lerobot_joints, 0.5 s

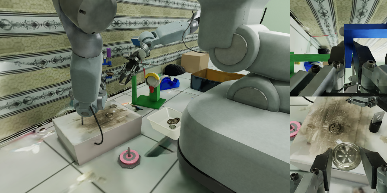R joints -14 71 -48 71 25 -11 -48, 406 169 231, -16 75 -64, 98 20 0, 36. L joints 36 -35 52 -65 -137 14 60, 483 226 251, 71 -71 0, 0 -1 100, 10. Camera -261 684 518, 64 -65 -40, -71 -70 0
{"right_j1.pos": -13.7, "right_j2.pos": 70.7, "right_j3.pos": -48.3, "right_j4.pos": 71.2, "right_j5.pos": 24.5, "right_j6.pos": -10.9, "right_j7.pos": -48.5, "right_grip.pos": 35, "left_j1.pos": 36.4, "left_j2.pos": -34.5, "left_j3.pos": 52.3, "left_j4.pos": -64.9, "left_j5.pos": -136.9, "left_j6.pos": 14.5, "left_j7.pos": 59.6, "left_grip.pos": 10}

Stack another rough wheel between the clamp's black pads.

{"right_j1.pos": -1.8, "right_j2.pos": 74.7, "right_j3.pos": -46.6, "right_j4.pos": 54.7, "right_j5.pos": 27.4, "right_j6.pos": -1.9, "right_j7.pos": -67.4, "right_grip.pos": 24, "left_j1.pos": 36.4, "left_j2.pos": -34.5, "left_j3.pos": 52.3, "left_j4.pos": -64.9, "left_j5.pos": -136.9, "left_j6.pos": 14.5, "left_j7.pos": 59.6, "left_grip.pos": 0}
